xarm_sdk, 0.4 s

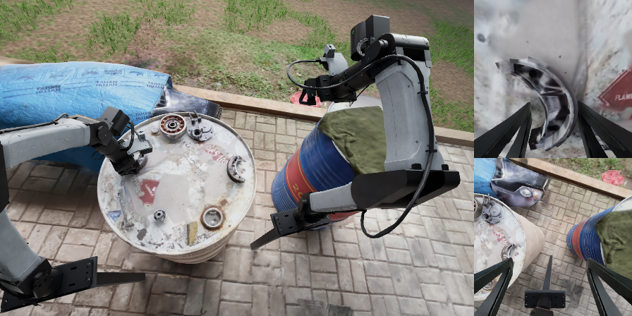R 279 -422 310, 45 2 -89, -1 -100 -3, 98. L 320 171 18, 4 -16 -99, -93 -37 3, 60. Camera -84 -29 716, 45 -23 -86, -25 -96 12
right.set_servo_cartesian([279.1, -421.6, 309.8, -178.2, -26.9, -1.1])
right.set_gripper_position(850)
left.set_servo_cartesian([320.4, 171.1, 17.8, 178.4, -9.5, -67.8])
left.set_gripper_position(516)

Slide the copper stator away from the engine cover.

right.set_servo_cartesian([279.1, -421.5, 309.8, -178.2, -26.8, -1.1])
left.set_servo_cartesian([320.0, 175.3, 19.1, 179.5, -8.9, -67.8])
left.set_gripper_position(520)
